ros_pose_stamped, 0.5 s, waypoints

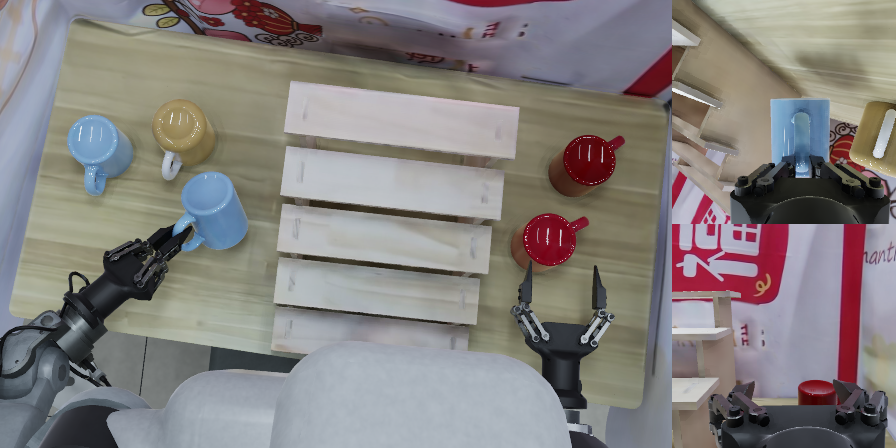R 258 -290 176, 100 0 -8, 0 -100 0, 89. L 274 246 127, 74 -63 -24, 52 76 -38, 15. Camera 108 10 1320, 16 1 -99, 8 -100 0
right_pose: {position: {x: 0.2581, y: -0.2904, z: 0.1761}, orientation: {x: 0.733, y: 0.001, z: 0.680, w: 0.001}}
right_gripper: {position: 0.0893}
left_pose: {position: {x: 0.2743, y: 0.2456, z: 0.1271}, orientation: {x: 0.118, y: 0.779, z: -0.322, w: 0.524}}
left_gripper: {position: 0.0154}

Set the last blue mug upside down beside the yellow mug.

right_pose: {position: {x: 0.2582, y: -0.2905, z: 0.1762}, orientation: {x: 0.734, y: 0.001, z: 0.679, w: 0.001}}
right_gripper: {position: 0.0894}
left_pose: {position: {x: 0.2841, y: 0.2513, z: 0.0984}, orientation: {x: 0.211, y: 0.728, z: -0.219, w: 0.615}}
left_gripper: {position: 0.0000}
